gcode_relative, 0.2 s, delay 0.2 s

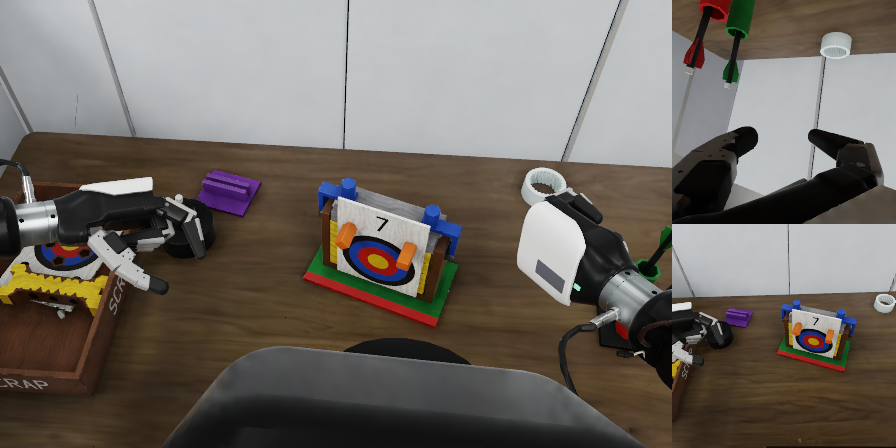R 440 -256 236, 73 -52 -44, 50 85 -17, 42, tips -5 109 185, -5 171 180, -14 122 115, -33 124 111, -52 128 109. L 383 214 226, -55 -74 -39, 81 -59 -1, 45, tips 10 110 183, 8 173 178, 17 123 114, 36 124 110, 55 128 108. Camera -3 21 815, 61 2 -79, 4 -100 0

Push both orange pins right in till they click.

T1 G91 G1 X0.5 Y-0.3 Z1.0 A0.0 B0.0 C0.2 S49.8
T2 G91 G1 X0.0 Y0.0 Z0.0 A0.0 B0.0 C0.0 S50.3
